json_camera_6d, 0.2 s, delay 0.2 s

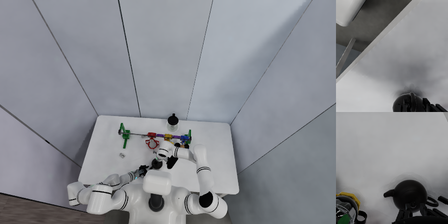R -78 362 1334, -17 44 88, -57 68 -46, 20. L -142 423 1345, 52 1 85, -64 -66 40, 26. Camera 1409, 3 -54 -84
{"right": {"position": [-0.078, 0.362, 1.334], "rotation": [0.803, 0.581, -0.136, -0.571, 0.682, -0.456], "gripper": 0.020}, "left": {"position": [-0.142, 0.423, 1.345], "rotation": [-0.566, 0.754, 0.333, -0.638, -0.657, 0.401], "gripper": 0.026}}

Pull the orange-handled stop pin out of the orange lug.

{"right": {"position": [-0.076, 0.358, 1.326], "rotation": [0.801, 0.583, -0.136, -0.573, 0.682, -0.455], "gripper": 0.020}, "left": {"position": [-0.135, 0.424, 1.352], "rotation": [-0.562, 0.756, 0.336, -0.636, -0.655, 0.408], "gripper": 0.026}}
